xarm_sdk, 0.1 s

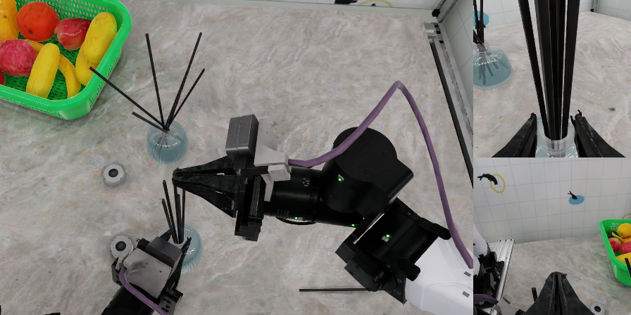R 194 8 278, 16 99 -6, 99 -16 -5, 3. L 180 23 74, 85 -48 -21, -50 -87 -1, 28. Camera 4 -5 708, 45 -9 -89, -3 -100 9
right.set_servo_cartesian([194.4, 7.8, 278.3, -142.7, -85.6, 43.4])
right.set_gripper_position(26)
left.set_servo_cartesian([180.0, 23.5, 74.4, -177.1, -78.1, -32.7])
left.set_gripper_position(261)

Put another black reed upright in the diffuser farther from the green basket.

right.set_servo_cartesian([199.5, 10.6, 275.5, -147.5, -85.5, 48.1])
right.set_gripper_position(0)
left.set_servo_cartesian([180.1, 23.6, 74.4, -177.0, -78.1, -32.8])
left.set_gripper_position(167)
